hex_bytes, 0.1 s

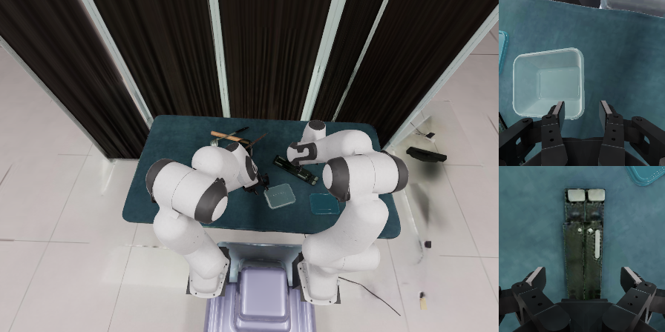R 274 1142 675, -1 100 0, -57 0 -82, 85. L 51 1131 523, 40 90 -16, -89 35 -28, 41. Camera 1229, -1 86 50, 100 1 0

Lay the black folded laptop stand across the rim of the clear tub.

80180187C8008008090038097FF8648017FF7F9845
